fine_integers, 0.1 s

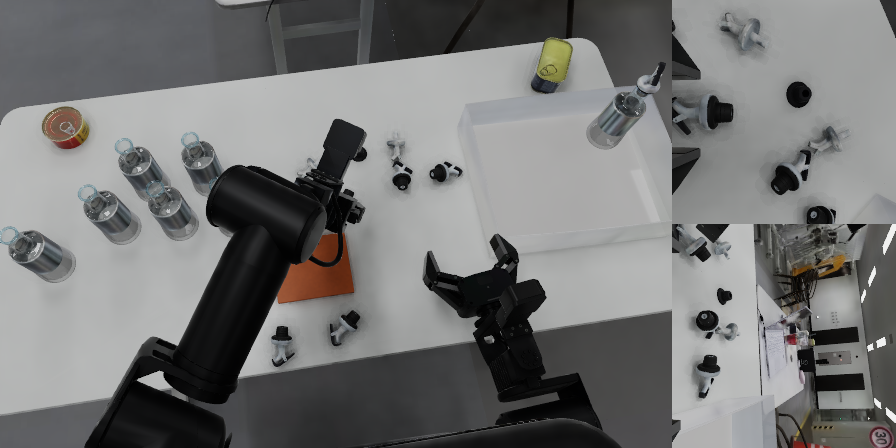R 418 -196 89, 98 14 -11, 13 -99 -9, 107. L 518 -21 63, 41 -28 -87, -57 -82 0, 52. Camera 161 39 879, 37 -6 -93, -15 -99 0
41850,-19554,8937,-22281,-573,-19916,10660,51839,-2126,6285,27659,-8596,7356,5207

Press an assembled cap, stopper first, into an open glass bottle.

41850,-19553,8936,-22281,-573,-19916,10660,52006,-2347,6140,27623,-8615,7383,5194
